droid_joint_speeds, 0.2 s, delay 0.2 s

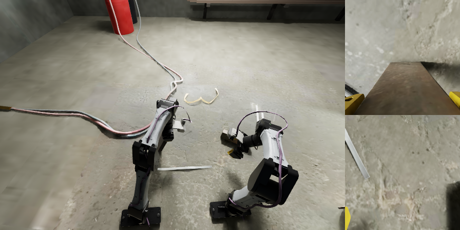R joints -31 91 75 -77 -36 -93, 279 -282 171, 27 52 -81, 88 -47 -1, 94. L joints -24 127 131 -94 -2 65, 383 67 173, 0 3 -100, -100 -1 0, 70. Camera -61 61 898, 63 -3 -78, -7 -100 -2

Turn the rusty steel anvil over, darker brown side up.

[0.02, 0.02, 0.03, -0.03, 0.02, 0.01, 0.00, -0.15, 0.08, -0.14, 0.31, 0.03, -0.16, 0.33]
